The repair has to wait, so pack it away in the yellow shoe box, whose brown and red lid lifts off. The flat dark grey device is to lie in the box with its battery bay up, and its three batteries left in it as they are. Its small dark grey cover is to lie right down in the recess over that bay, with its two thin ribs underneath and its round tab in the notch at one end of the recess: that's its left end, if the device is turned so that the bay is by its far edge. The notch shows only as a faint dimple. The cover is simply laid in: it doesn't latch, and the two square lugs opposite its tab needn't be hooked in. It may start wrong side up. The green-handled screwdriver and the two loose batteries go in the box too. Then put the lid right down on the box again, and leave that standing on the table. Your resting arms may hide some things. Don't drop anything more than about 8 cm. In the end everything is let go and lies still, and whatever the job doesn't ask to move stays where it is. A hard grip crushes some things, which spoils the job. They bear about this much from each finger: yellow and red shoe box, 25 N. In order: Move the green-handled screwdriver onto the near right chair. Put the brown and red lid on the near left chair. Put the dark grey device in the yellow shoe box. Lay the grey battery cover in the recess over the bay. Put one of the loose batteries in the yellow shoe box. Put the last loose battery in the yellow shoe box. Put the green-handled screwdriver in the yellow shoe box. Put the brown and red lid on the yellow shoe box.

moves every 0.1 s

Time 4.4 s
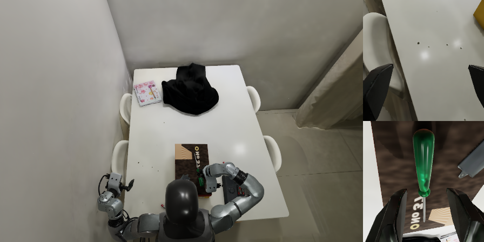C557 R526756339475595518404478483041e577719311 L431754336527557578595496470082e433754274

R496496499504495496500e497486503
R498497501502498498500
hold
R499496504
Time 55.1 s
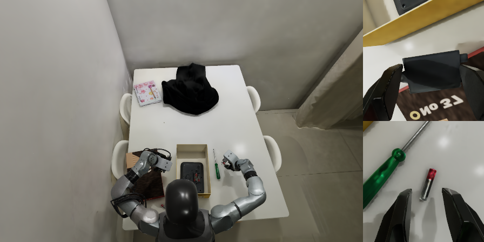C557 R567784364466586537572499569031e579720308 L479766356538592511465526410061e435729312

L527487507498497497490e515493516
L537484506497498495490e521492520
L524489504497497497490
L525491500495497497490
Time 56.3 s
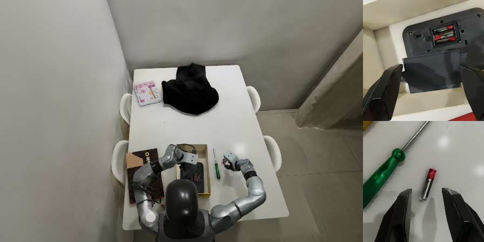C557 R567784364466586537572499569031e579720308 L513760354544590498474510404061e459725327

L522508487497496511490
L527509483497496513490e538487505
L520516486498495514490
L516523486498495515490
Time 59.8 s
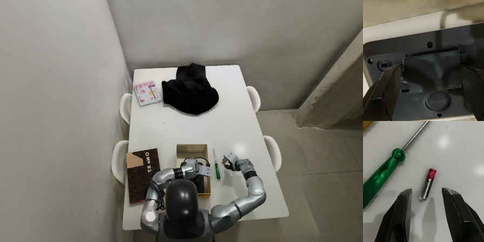C557 R567784364466586537572499569031e579720308 L525785346522597495480500402061e478734326

L499507500
L499505500
L500503500
L500502500
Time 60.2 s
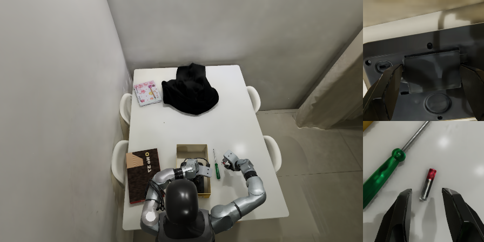C557 R567784364466586537572499569031e579720308 L525786346522597495480500402061e478734326

L499502500
L499502500
L500502500
hold
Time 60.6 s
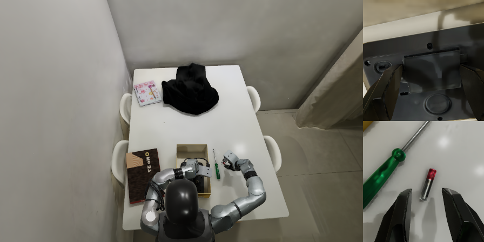C557 R567784364466586537572499569031e579720308 L525787346522597495480500402061e478735326

hold
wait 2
L501500499
hold
hold
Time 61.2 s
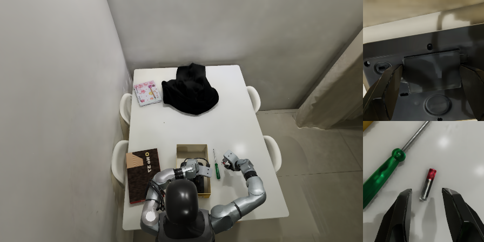C557 R567784364466586537572499569031e579720308 L525787346522597495480500402061e478735326

hold
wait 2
L500500500499499500514
L500500500500499500514
L500500499500499500511
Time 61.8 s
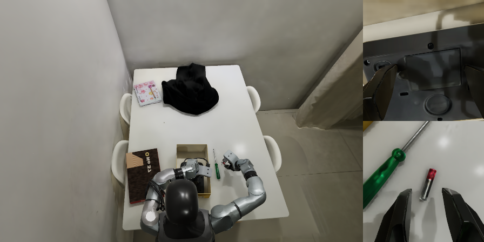C557 R567784364466586537572499569031e579720308 L525787346522597495481500402073e478735326

hold
hold
hold
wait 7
R500506502502500503500 L500485501
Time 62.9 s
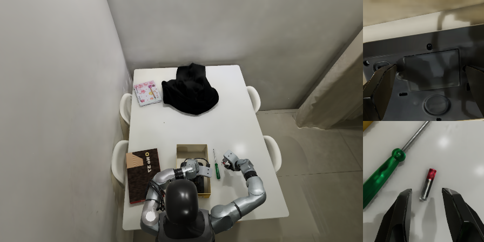C557 R567785364466586537572499569031e579720308 L525786346522597496481500402074e478734326

R500512503505499505500 L500470500
R500510504505500505500 L500471500
R497505506505500504500 L499470500
R497505505504500504500 L499466500
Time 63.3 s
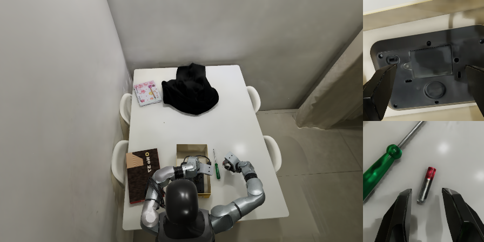C557 R567789364462583541572499569031e579723308 L526776346522597496480501402074e478729327

R498508504503500504500 L499458502
R499504503503500503500 L499472500
R499504503 L487478498497501495460
R498505501 L475479496495503490460
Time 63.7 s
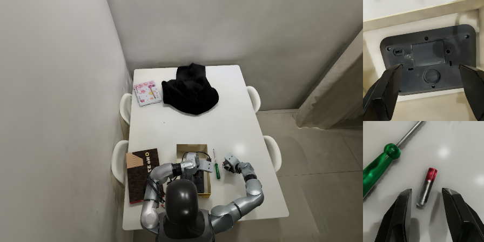C557 R567791365460581542572499569031e579726308 L523766346525597494481499402051e475723328

R499505502 L479482496496504490469
R499503501 L480490488496507487488
L474495486495508484500
L477495491496505487500
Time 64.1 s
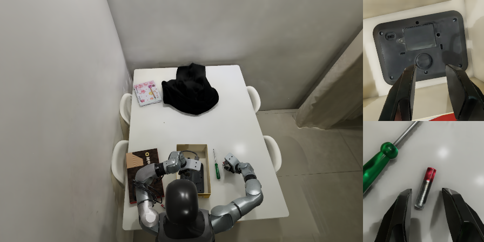C557 R567792365460581543572499569031e578727308 L512764344539591488477497403031e458726326

L482493485497508486500
L477494482496508484500
L478495485497506487500
L483492481498508486500
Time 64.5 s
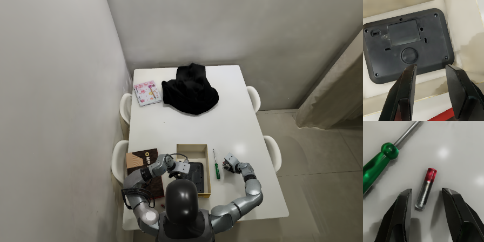C557 R567792365459581543572499569031e578727308 L504763338551583480470496405031e444731320

L479493477497508485500
L477495479497506486500
R500500500500500500470 L481492477498507487500
R500500500500500500470 L479492474499508488500
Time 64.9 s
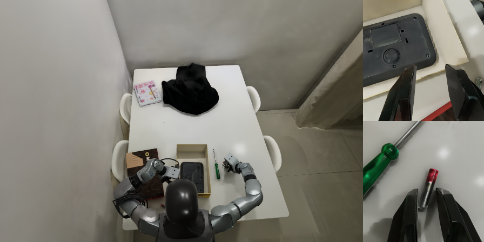C557 R567792365459581543572500569014e578727308 L496763330562574473464496407031e434733310

R500500500500500500483 L474494470498508489500
R500500499500500500491 L476498469502509495500
R500500499500500500491 L478503468505509501500e482480470
R500500500500500500491 L479506468506509505500e485475471
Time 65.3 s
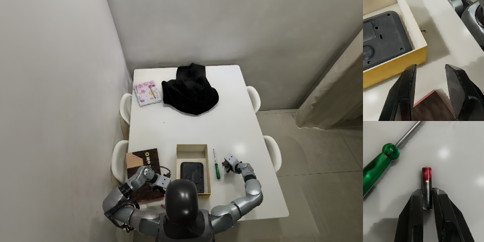C557 R567792365459580543572500569010e578727308 L486763319561573470456499410031e427730298

L482517470505509507500
L486527473504509507500
L487532479505508508500
L489524485504505506500
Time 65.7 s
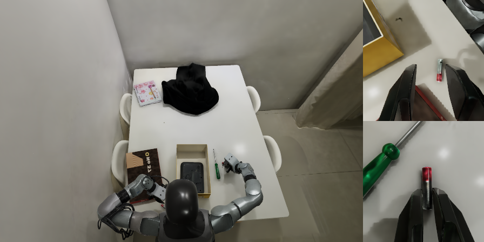C557 R567792365459580543572500569010e578727308 L482771311552579468448500415031e424727292

L492521490503504506500
L493521492502503506500
L495521493502503505500
L494519493501502505500
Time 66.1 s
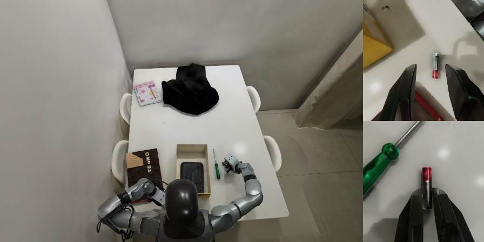C557 R567792365459581543572500569010e578727308 L480778309546583470445501417031e424728291

L495515494501502504500
L496513494500502504500
L496511494499501503500
L497510494499501502500
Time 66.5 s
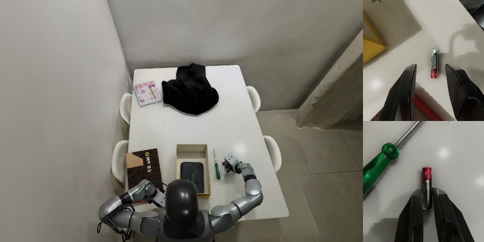C557 R567792365459581543572500569010e578727308 L480782308543586471443500418031e424730291

L496509494499501502500
L497509495
L497509495499501502500
L497506495
